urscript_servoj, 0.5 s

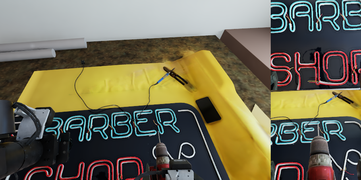R joints 78 71 69 -72 62 73, 191 -44 271, 89 -6 -46, -7 -100 0, 98. L joints 12 77 99 -84 5 12, 275 272 311, 48 0 -88, -2 -100 -2, 98. Camera 115 49 706, 65 -7 -76, -10 -99 0
servoj([1.3604, 1.2395, 1.1985, -1.2614, 1.0780, 1.2677]) # right
rq_move(0) # right
servoj([0.2046, 1.3459, 1.7277, -1.4680, 0.0949, 0.2090]) # left
rq_move(0) # left

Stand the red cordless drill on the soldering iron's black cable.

servoj([1.3797, 1.2029, 1.0579, -1.1554, 1.1298, 1.2636]) # right
